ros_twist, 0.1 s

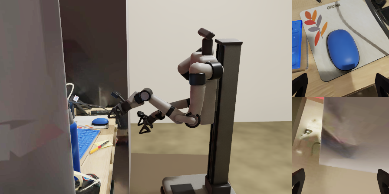R 388 -283 -179, 71 -16 -69, 0 -97 23, 89. L 585 39 80, 74 -36 -57, -45 -89 -1, 83. Base. Camera 637 1794 821, -13 -93 -34, -99 14 0

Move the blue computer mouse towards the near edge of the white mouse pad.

finished: true
